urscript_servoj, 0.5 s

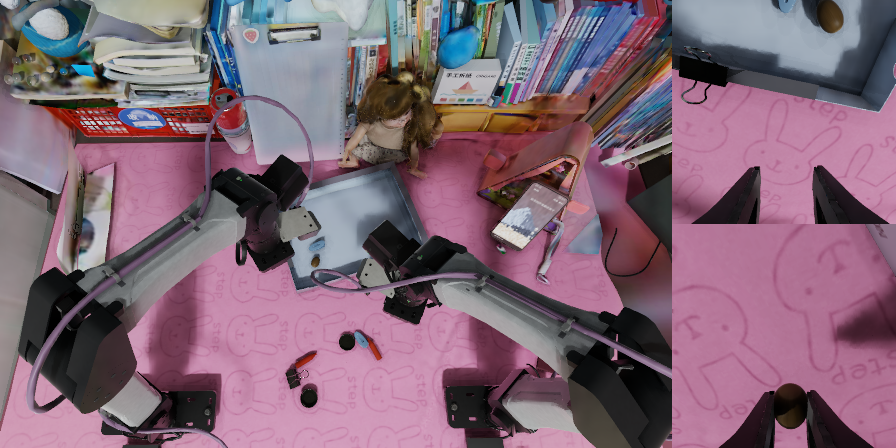R joints 42 91 54 -53 0 -24, 191 -140 60, 0 0 -100, 91 -41 0, 16. L joints -36 106 82 -66 0 23, 275 110 107, 0 0 -100, -86 -51 0, 26. Camera 48 -6 822, 37 -1 -93, -2 -100 0
servoj([0.7317, 1.5843, 0.9391, -0.9239, 0.0033, -0.4160]) # right
rq_move(210) # right
servoj([-0.6285, 1.8462, 1.4346, -1.1583, 0.0014, 0.4066]) # left
rq_move(182) # left

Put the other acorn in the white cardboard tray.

servoj([0.6749, 1.6431, 1.0303, -0.9533, 0.0027, -0.4768]) # right
rq_move(247) # right
servoj([-0.6533, 1.8300, 1.4034, -1.1454, 0.0011, 0.3796]) # left
rq_move(183) # left
